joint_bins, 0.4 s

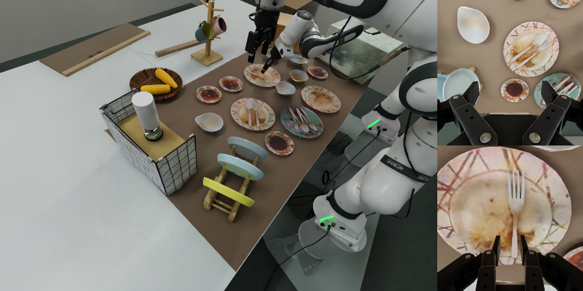R joints 8 40 23 -84 -28 133 -146, 698 -35 62, 29 4 -96, -16 99 -1, 31. L joints -3 8 -4 -80 1 83 -6, 574 353 340, -8 2 -100, 1 -100 -2, 88. Camera 263 988 723, 31 -50 -81, -74 -66 11

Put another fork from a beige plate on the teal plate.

128 127 127 127 128 130 128 88 128 128 128 128 128 128 128 255
